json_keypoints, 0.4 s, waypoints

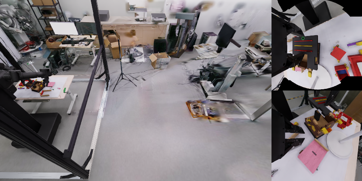R 367 -170 75, -4 51 -86, 60 -67 -43, 23. L 319 34 149, -7 -24 -97, 97 -26 -1, 81. Camera -1253 -1711 1713, 67 -1 -74, -2 -100 0
{"right": {"points": [371.2, -231.5, 178.3, 353.9, -155.8, 84.4, 379.5, -184.5, 66.2]}, "left": {"points": [327.3, 63.1, 265.2, 367.7, 21.2, 148.7, 270.0, 47.1, 149.4]}}

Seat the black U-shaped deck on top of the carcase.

{"right": {"points": [368.4, -227.4, 171.8, 345.2, -150.2, 80.3, 373.1, -177.1, 60.8]}, "left": {"points": [336.8, 35.9, 262.4, 357.2, -1.8, 146.5, 300.0, 14.7, 146.3]}}
